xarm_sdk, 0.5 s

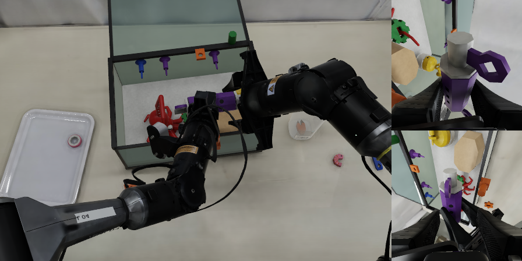R 307 -64 270, 32 46 -83, -90 -14 -42, 54. L 329 -20 228, 90 -25 -37, 38 1 93, 37. Camera 3 4 852, 40 1 -92, -2 -100 -1
right.set_servo_cartesian([307.5, -64.2, 269.7, -152.9, 21.3, -70.8])
right.set_gripper_position(458)
left.set_servo_cartesian([329.0, -19.6, 228.3, 111.6, 5.8, 76.6])
left.set_gripper_position(317)

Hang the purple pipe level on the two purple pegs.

right.set_servo_cartesian([307.2, -68.8, 270.4, -153.7, 20.8, -71.8])
right.set_gripper_position(465)
left.set_servo_cartesian([384.1, -13.1, 189.3, 127.5, 20.0, 69.5])
left.set_gripper_position(0)
